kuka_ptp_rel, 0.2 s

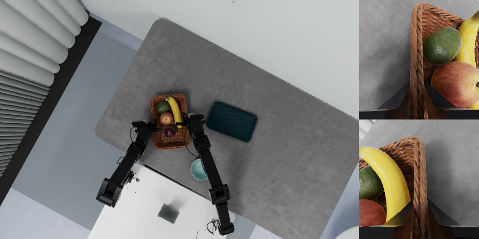R joints 45 142 114 -11 -8 27, 451 175 48, 43 64 -64, 48 -76 -44, 14. L joints 1 76 26 7 0 -40, 338 309 50, 73 3 -68, 46 -75 46, 14. Camera 348 159 1490, 4 2 -100, 46 -89 0

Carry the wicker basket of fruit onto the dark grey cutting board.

R: PTP_REL {A1 0.02, A2 -0.81, A3 1.30, A4 -2.33, A5 0.33, A6 -0.40}
R: GRIP(0.0)
L: PTP_REL {A1 -0.01, A2 -2.09, A3 1.96, A4 -4.20, A5 -0.31, A6 0.27}
L: GRIP(0.0)
